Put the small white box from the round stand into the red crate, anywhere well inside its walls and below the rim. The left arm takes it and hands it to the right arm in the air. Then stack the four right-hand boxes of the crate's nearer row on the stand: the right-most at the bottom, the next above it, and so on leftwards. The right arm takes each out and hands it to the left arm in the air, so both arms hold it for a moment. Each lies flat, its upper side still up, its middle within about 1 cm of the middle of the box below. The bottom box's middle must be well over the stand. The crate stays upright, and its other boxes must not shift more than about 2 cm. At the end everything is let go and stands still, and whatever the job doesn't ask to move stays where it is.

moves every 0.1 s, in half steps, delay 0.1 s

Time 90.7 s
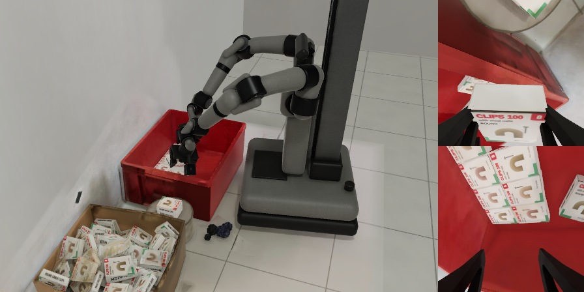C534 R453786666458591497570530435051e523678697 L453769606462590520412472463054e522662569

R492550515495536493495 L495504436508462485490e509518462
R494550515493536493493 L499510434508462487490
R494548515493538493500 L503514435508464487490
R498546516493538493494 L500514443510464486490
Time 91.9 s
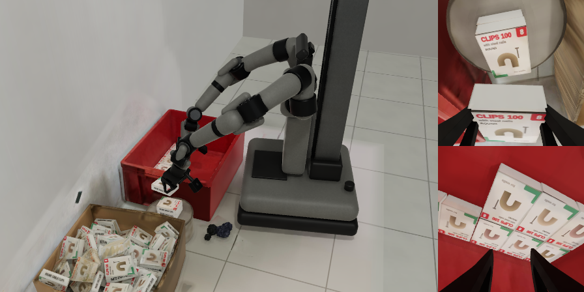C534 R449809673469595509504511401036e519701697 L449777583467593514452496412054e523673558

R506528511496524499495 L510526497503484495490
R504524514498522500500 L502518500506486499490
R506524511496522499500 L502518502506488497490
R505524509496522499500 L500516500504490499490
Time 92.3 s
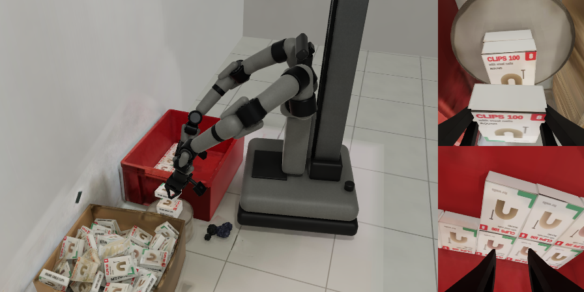C534 R449813673469595510490507401031e519705697 L451783582469594513460499408054e522676558

R504524512498522500500 L500516498502492500490
R507516509498514498500 L500510502
R507516509498512498500 L500510500
R503514508498514500500 L498510502
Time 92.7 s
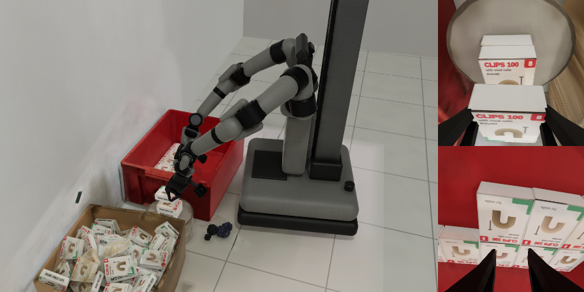C534 R449816673470595510477503403031e520708697 L451786582468594512465500406054e521678557

R506518511500514500500 L497510505
R508518511498514498500 L499510506
R506516511498514498500 L499510504
R504514514500514500500 L498508502
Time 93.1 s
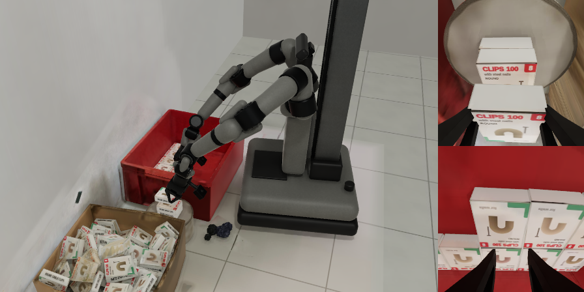C534 R449818673470595510468500405031e520710697 L451788582468594512465501406054e521679558

R506514513500512500500 L498508502
R507510509500506498500 L498504502
R505506509
R505504507 L496498503
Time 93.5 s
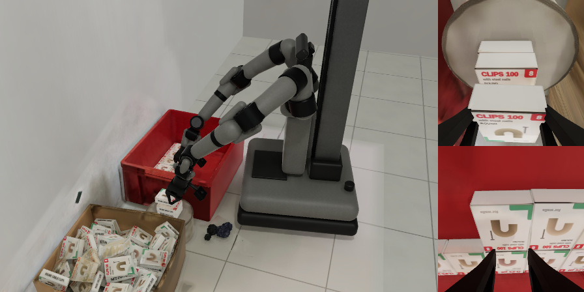C534 R449820674470595511463499407031e521711698 L451789581468594512466501406054e520680558

R505504507 L497498505
R505504505
R505504507
R505504507
R505504507
R505504507
R505504505
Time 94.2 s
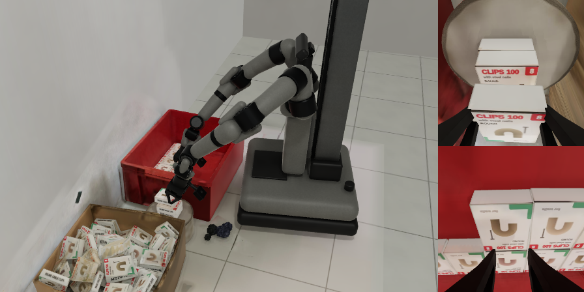C534 R449820674470595511463500407031e521711698 L451789582468594513466501406053e520680558

R503504504
hold
hold
hold
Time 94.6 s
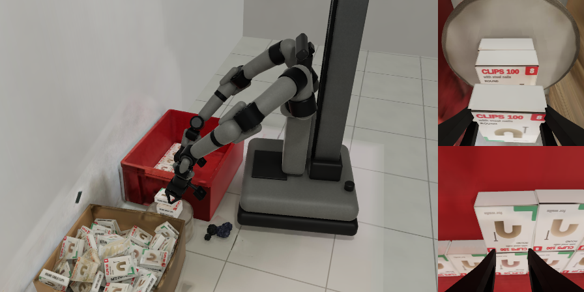C534 R449820675471595512462500407031e521712698 L451789582468594513466501406053e520680558

hold
R501516504 L504506499
R503532510 L506512501
R505538505 L506516499
R503534490 L506516497
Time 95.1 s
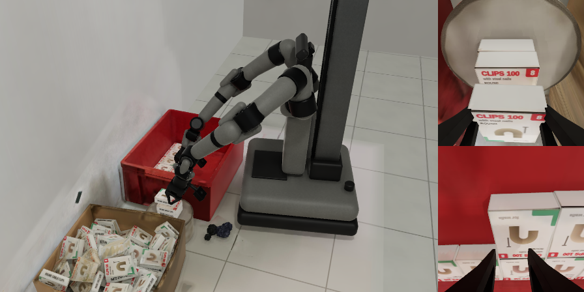C534 R449823679472595514460502408031e521713697 L451789582467594513466501406053e520681558

R500526482 L504516499
R500524486 L502516498
R511518488 L501514496
R525516489 L499508496
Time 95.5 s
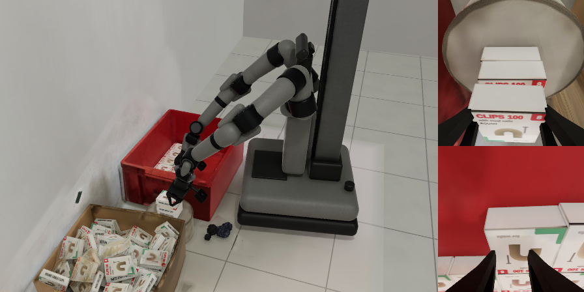C534 R449828679471595514461502408031e521717694 L452793583468594513465502406053e520682558

R539516493 L497504496
R552516493 L497502496
R555514492 L499500496500500500514
R556516496 L499500496500500500510
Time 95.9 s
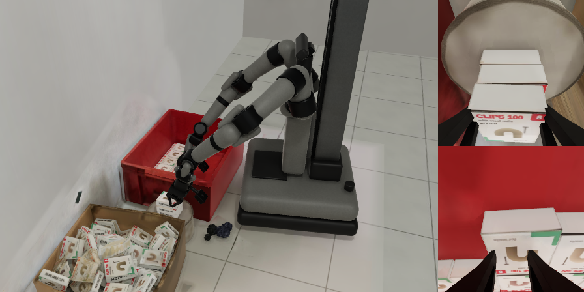C534 R452828677469594513461500408030e522717697 L452794583468594513465501406053e519683558

R555516503 L499500496500500500522
R557516506 L499500496500500500516
R553516507 L499498496500500500517
R547516508 L499496496500500500510
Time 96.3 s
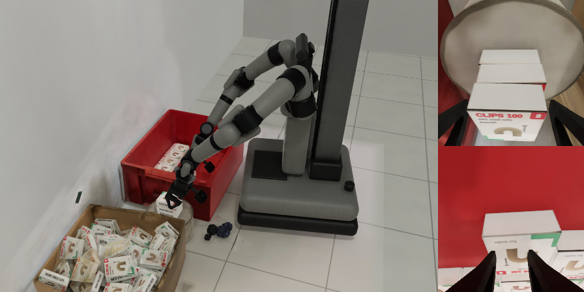C534 R459828676468594512462498407030e524715703 L452794583468594513465501406078e519683558

R537512507 L499488496500500500505
R529506506 L501480496
R521494507501500496510 L503468495
R515482506501500496510 L505458495
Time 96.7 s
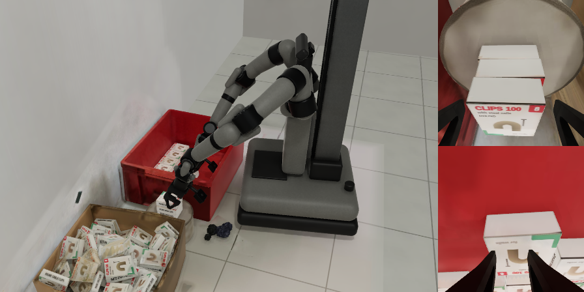C534 R463828676470595512462499407032e525714705 L451791583467594513465501406085e520682558

R503478504502500498528 L506456497
R496480501500500500523 L508462497
R492482499500500502512 L508470497
R496488501 L508476497
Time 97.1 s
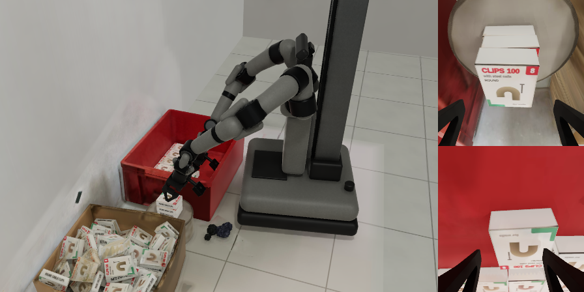C534 R465825676471595512462500408060e526711707 L450783583466593513464500407085e522677557

R498490500 L510486497
R496492501500500500523 L510488497
R496494501500500500523 L510490497
R496494499500500500512 L510490497
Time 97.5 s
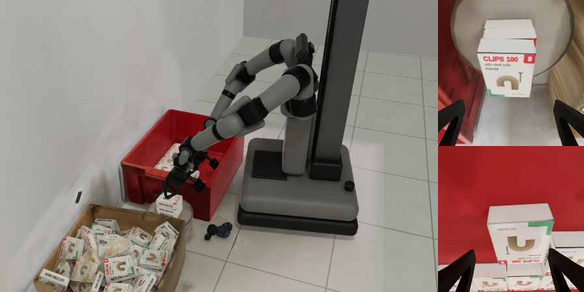C534 R464824675471595512462500407076e526710707 L450779583466593513464500407085e523675557

R496494499 L510490499
R496494499 L512492498
R495494497 L510492499
R495494497 L510494497
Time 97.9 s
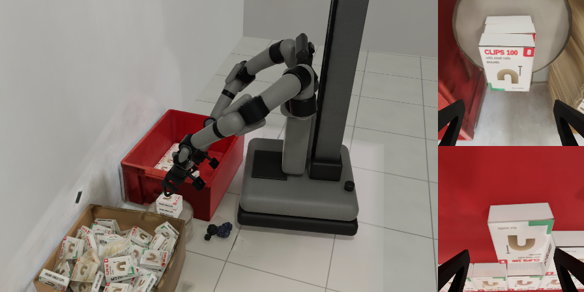C534 R464823676472595512462500407082e526710707 L449777583466593513464500407085e524673557

R496496499 L510498497
R498496498 L512502498
R498496498 L512502498
R498496500 L510502499
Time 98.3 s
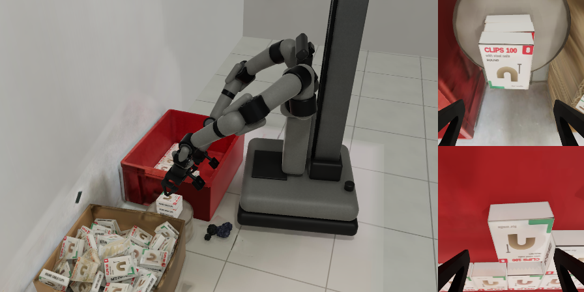C534 R464823676472595512462500407082e526710707 L450776583466593513464500407085e524673557

R498498498 L510502497
R498498498 L510502497
R498498498 L510502497
L510502497
R498496498 L508502497
L506502497
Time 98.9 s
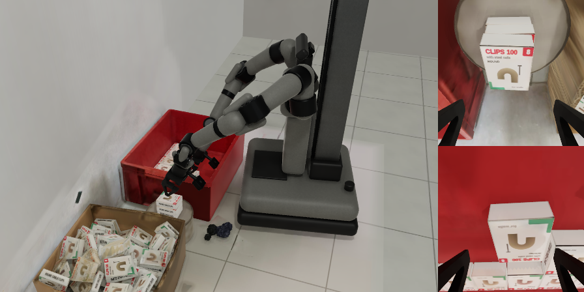C534 R464823676472595512462500407082e526710707 L450776583467593513465501406085e524673556

L504502499
R498498498
R498498498
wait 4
R497510490500496500500
R495522480500492500500
R498534482500494500500 L500492502500502500500
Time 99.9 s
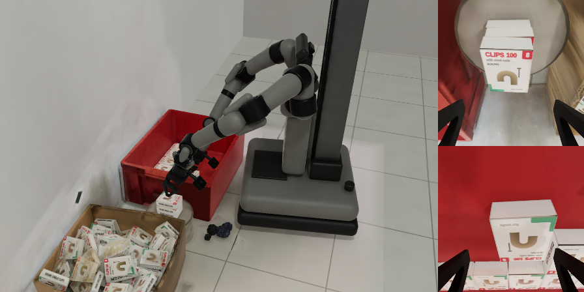C534 R464823676472595513462501407082e525710707 L451776582467594513465501406085e524673556

R505544479 L500484502498506500500
R505538489 L499470506496514503500
R503530494 L499462510494520503500
R501518492 L500464516492524503500
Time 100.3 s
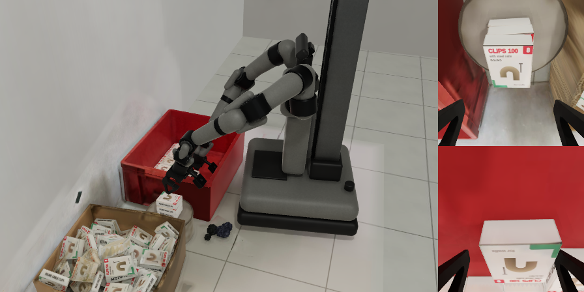C534 R463831675472595513464502407082e525716703 L451773583468594513460499408085e525671557

R501512490 L501466522491526505500
R501506490498496500485 L504474532491528505500
R499504494498498502485 L505478538493530505500
R499502496498498502475 L505482540493530505500
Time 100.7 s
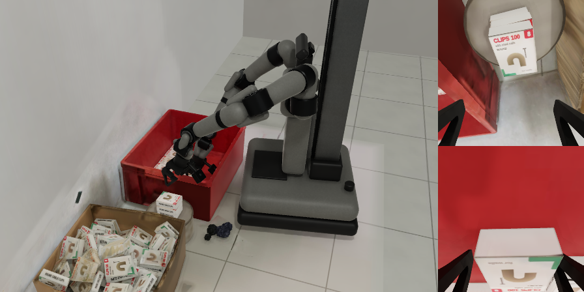C534 R463833675472595513464502407071e525717702 L452767587468594513445492417085e527667558

R501502496498498500484 L507486539493528507500
R502500498500498500486 L506488544495528507500e500498500
R501498496500498500488 L504488546495530507500e498500500
R500490498500498500489 L502488546495528507500
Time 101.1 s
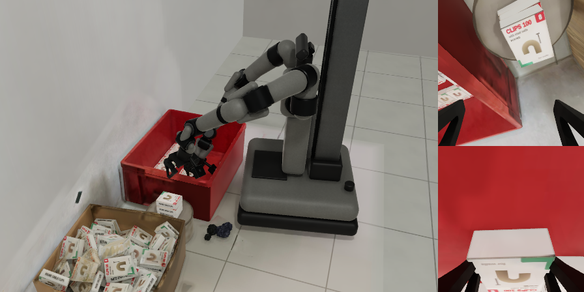C534 R463833674472595512464501407057e525717702 L455765594467593514430486430085e527665559

R501484496498500500489 L508492541495526507500
R498468498500496502490 L509492547495528509500
R499460510 L507492548495530509500
R497442508504490499490 L504492542497528508500
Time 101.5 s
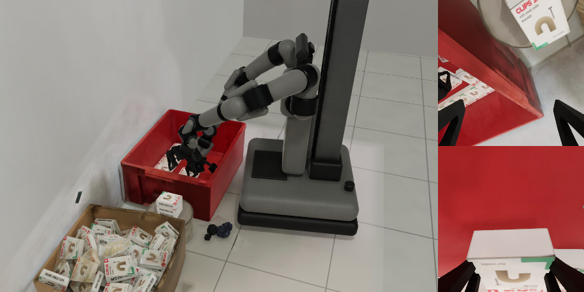C534 R464828672471595510467500406056e524714703 L457764601465592516420480443085e527664560

R494428503504484499490 L503492538499524506500
R494428501504484499490 L504494532499520506500
R494440499508478501490 L505494538497522506500
R499450492510468499490 L508494545497528508500
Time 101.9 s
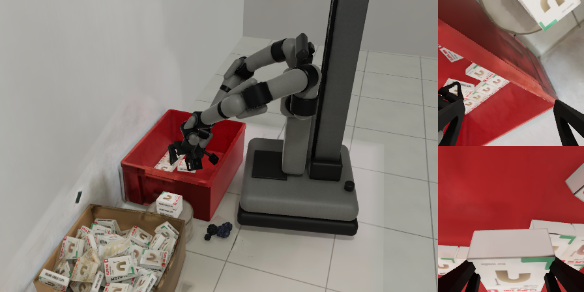C534 R463815671471595509477502403056e524704707 L458763607464591519414475456085e526663562

R498456486510462499490 L509492547499528508500
R492458483510460501490 L508492543499526508500
R495466480510460503490 L505492538499524508500
R496468472508460501490 L507494537499524506500
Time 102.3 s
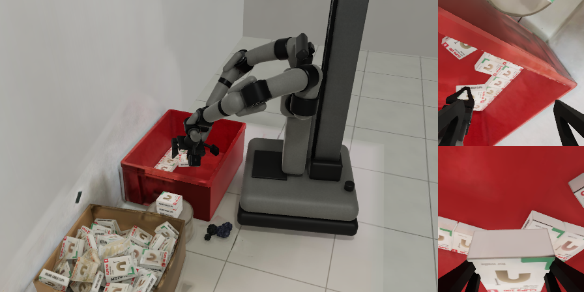C534 R463807671470595511501511401056e523696706 L459762614463590524409470471085e526662564

R498468472506460501490 L507494533499520506500
R495466476508460503490 L506494531499520506500e498482527
R497466478508460503490 L506494529499518506500e498480531
R498466474509460505490 L500492530501516506500
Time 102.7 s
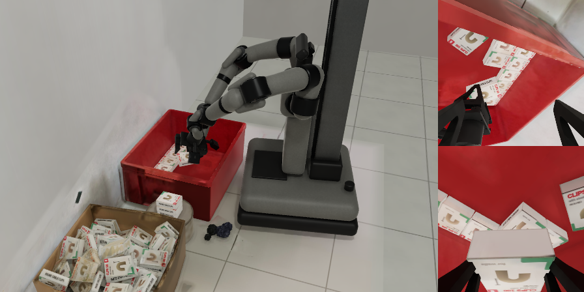C534 R462801667466594508528518405056e522690703 L462762620464589527407467484085e525660566

R498464474509460505490 L495490525501514506500
R499464476509460505490 L497492523501514508500
R497462476507460505490 L497492523501514506500e499486524
R499462478507460505490 L499494520501512506500e498484529
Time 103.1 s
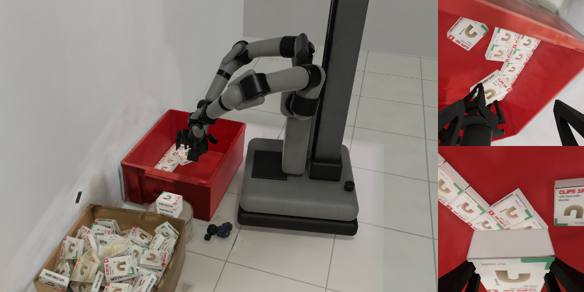C534 R462794662462592503551524418056e522683700 L463761624463588531407464492085e525658569

R499460478507462507490 L495492521499510506500
R499460478507462507490 L495490521501510506500
R497460476507460507490 L497494519501510506500
R497458478507460507490 L497494519501512506500
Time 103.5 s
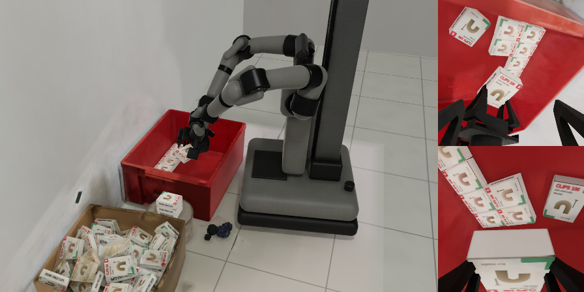C534 R462786659458591497570531436056e523676698 L464760627464587533407463497085e525656572

R499456476505460507490 L498494518501512506500
R499456478503460508490 L500496518501512506500e499490520
R499458480503462510490 L498496518501512504500e499488524
R500462482503468508490 L495492521501510506500
